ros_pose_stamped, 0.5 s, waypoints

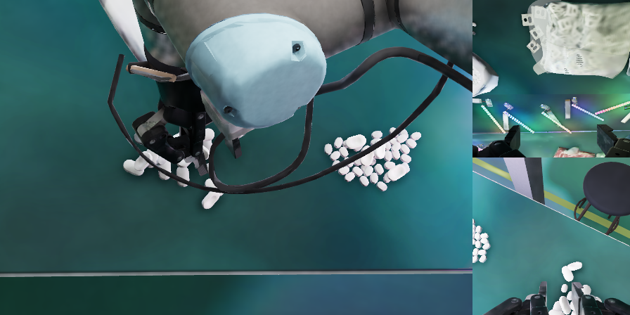R 311 -5 33, -30 -18 -94, -49 87 -1, 33. L 371 362 418, 47 0 -88, -1 100 0, 87. Camera 96 41 790, 27 -8 -96, 0 -100 9
right_pose: {position: {x: 0.3105, y: -0.0052, z: 0.0327}, orientation: {x: 0.248, y: -0.953, z: 0.048, w: 0.170}}
right_gripper: {position: 0.0327}
left_pose: {position: {x: 0.3713, y: 0.3618, z: 0.4183}, orientation: {x: -0.004, y: 0.971, z: -0.001, w: 0.241}}
left_gripper: {position: 0.0872}

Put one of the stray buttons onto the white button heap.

right_pose: {position: {x: 0.3052, y: 0.0000, z: 0.0319}, orientation: {x: 0.259, y: -0.947, z: 0.051, w: 0.181}}
right_gripper: {position: 0.0324}
